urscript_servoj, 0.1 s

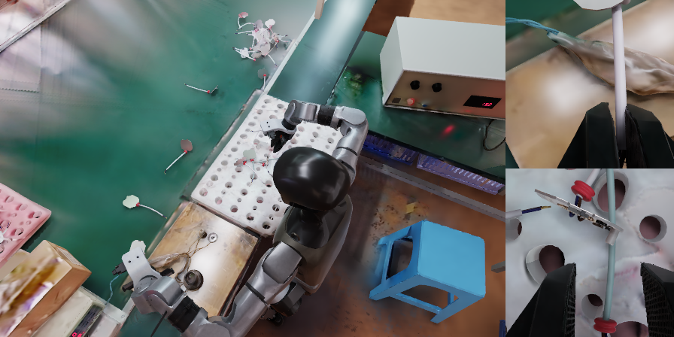R joints -31 -88 23 -8 47 49 56, 248 -239 104, 20 40 -90, 76 -64 -12, 23. L joints -16 83 12 -1 -46 65 -45, 292 308 141, 55 -24 -80, -37 -93 2, 4. Camera -50 303 983, 30 -42 -86, -81 -58 0
servoj([-0.5463, -1.5422, 0.4059, -0.1351, 0.8239, 0.8575, 0.9687]) # right
rq_move(184) # right
servoj([-0.2711, 1.4519, 0.2167, -0.0122, -0.8055, 1.1335, -0.7870]) # left
rq_move(244) # left

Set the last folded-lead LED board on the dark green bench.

servoj([-0.6025, -1.5755, 0.4191, -0.2180, 0.7988, 0.9789, 0.9346]) # right
rq_move(207) # right
servoj([-0.1076, 1.4573, 0.3704, 0.0152, -0.7686, 1.0819, -0.8053]) # left
rq_move(253) # left
